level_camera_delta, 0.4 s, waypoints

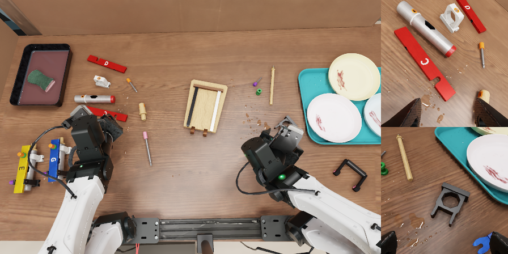R 262 700 203, 44 53 72, 86 -4 -50, 77. L -281 669 249, -23 63 75, 76 -36 54, 45. Camera 795, -2 95 32, 100 3 0

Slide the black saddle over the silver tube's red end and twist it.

R497520524493541515499 L465494546487473472501
